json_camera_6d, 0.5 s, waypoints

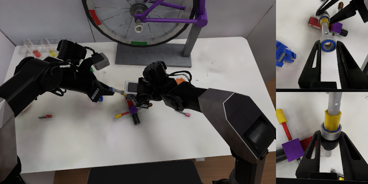R -32 10 672, -71 7 70, 8 -98 18, 26. L -99 -6 592, 62 19 76, 55 59 -60, 25. Camera 696, 0 -42 -91
{"right": {"position": [-0.032, 0.010, 0.672], "rotation": [-0.696, -0.186, -0.694, 0.078, -0.980, 0.184], "gripper": 0.026}, "left": {"position": [-0.099, -0.006, 0.592], "rotation": [0.561, -0.786, -0.261, 0.547, 0.588, -0.596], "gripper": 0.025}}

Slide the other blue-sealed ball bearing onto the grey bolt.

{"right": {"position": [-0.032, 0.010, 0.673], "rotation": [-0.705, -0.196, -0.682, 0.083, -0.977, 0.195], "gripper": 0.000}, "left": {"position": [-0.094, -0.007, 0.596], "rotation": [0.562, -0.786, -0.256, 0.546, 0.586, -0.599], "gripper": 0.000}}
